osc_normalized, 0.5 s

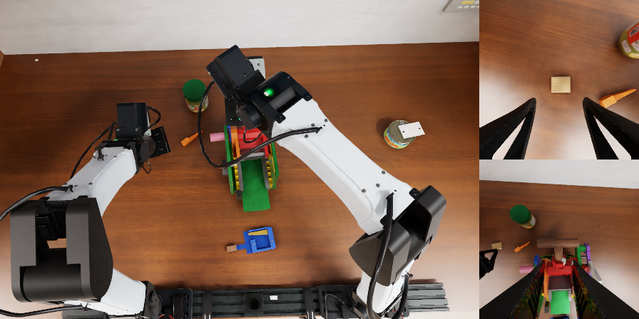R 413 6 216, 54 2 -84, 4 -100 1, 38. L 406 274 52, 48 13 -87, 26 -96 1, 65. Camera 67 31 785, 36 0 -93, -2 -100 -1

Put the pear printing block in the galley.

[0.000, 0.000, 0.000, 0.000, 0.000, 0.000, 0.20, 0.019, 0.003, -0.034, 0.000, 0.000, 0.000, -0.31]
